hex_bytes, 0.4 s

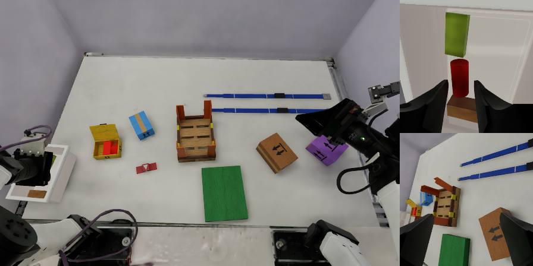R 295 490 286, -45 29 84, 74 65 17, 91. L -520 669 185, -23 89 40, 96 26 -2, 34. Camera 706, -1 89 45, 100 1 0

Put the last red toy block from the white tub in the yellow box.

8008008008008008000147ED80C878800800800A47
